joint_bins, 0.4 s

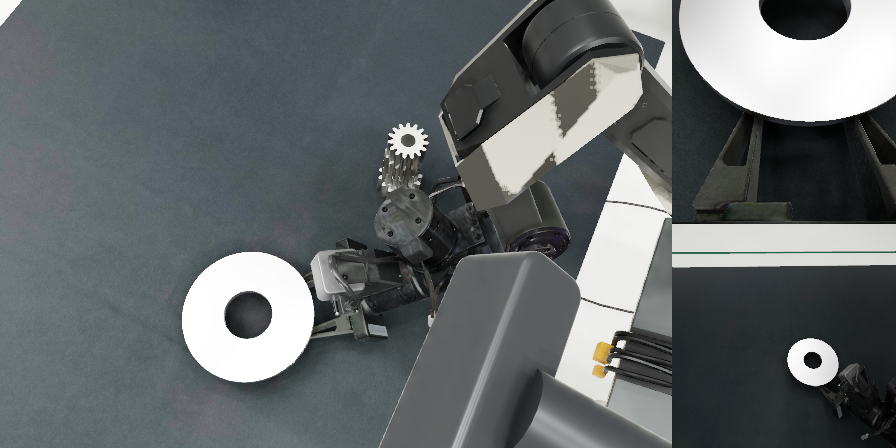R joints 36 112 -22 -83 -6 -16, 348 242 13, 69 51 -52, 59 -81 0, 44. Camera 253 363 659, 15 -33 -93, -90 -43 0

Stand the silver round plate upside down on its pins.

143 64 121 223 107 134 121
